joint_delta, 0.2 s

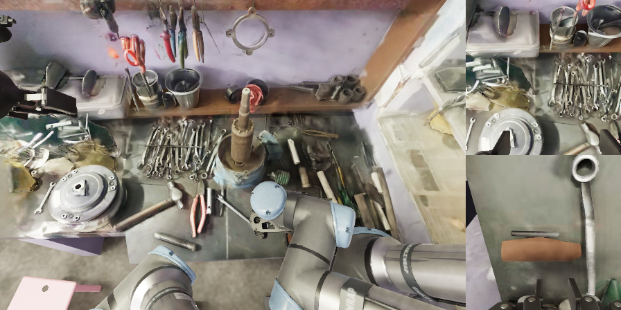R joints -30 -70 -151 -74 76 -28, 238 -231 47, 1 -46 -89, 100 1 0, 28. L joints -44 -54 -110 -85 70 42, 378 319 431, 48 1 -88, 1 -100 0, 87. Camera 76 -1 771, 51 -4 -86, -4 -100 2

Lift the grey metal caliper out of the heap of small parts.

R398496586444459403499 L500500500500500500501
